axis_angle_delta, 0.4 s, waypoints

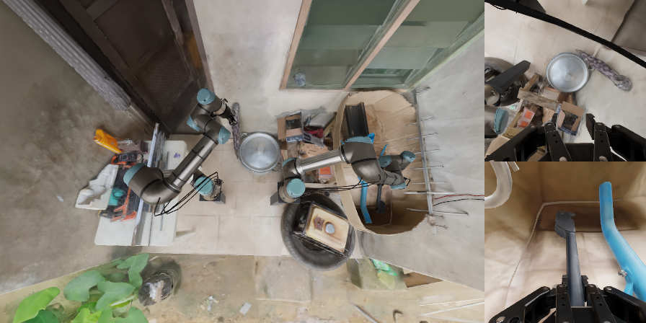R 79 -1000 29, -41 0 -91, 0 100 1, 25. L 381 108 420, 18 -38 -91, 91 42 0, 50. Camera -204 33 1351, 32 2 -95, 3 -100 -1

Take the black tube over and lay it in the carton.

right position: 0.0 0.0 0.0; rotation: -0.10 -0.99 0.11 0.1; gripper: 4.0
left position: 0.0 0.0 0.0; rotation: -0.87 -0.01 0.49 0.1; gripper: 5.0
